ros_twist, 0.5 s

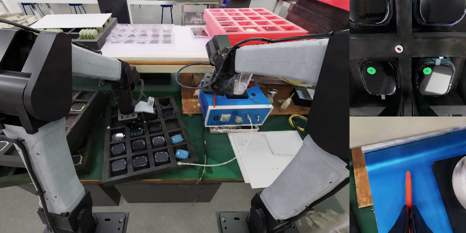R 424 -169 149, 57 -14 -81, -21 -98 2, 5. L 344 167 41, 1 1 -100, -97 -24 -1, 13. Camera -62 2 516, 69 -2 -72, -1 -100 1

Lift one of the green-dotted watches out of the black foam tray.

right_twist: {linear: {x: -0.001, y: 0.000, z: 0.000}, angular: {x: 0.00, y: 0.00, z: 0.00}}
right_gripper: {position: 0.000}
left_twist: {linear: {x: 0.000, y: 0.000, z: 0.001}, angular: {x: 0.00, y: 0.00, z: 0.00}}
left_gripper: {position: 0.012}
